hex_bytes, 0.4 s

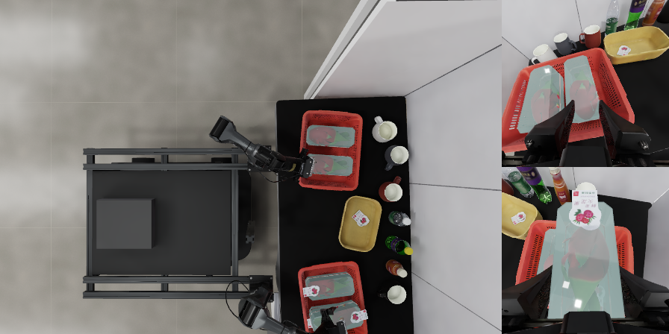R 318 1803 -609, 54 83 15, 24 2 -97, 85. L 226 1845 19, 72 69 -8, -26 17 -95, 40. Camera 2011, -2 100 1, 100 2 0

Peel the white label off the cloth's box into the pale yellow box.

81F51481A9A88095C23FF8448A07FF7D8884A899A5
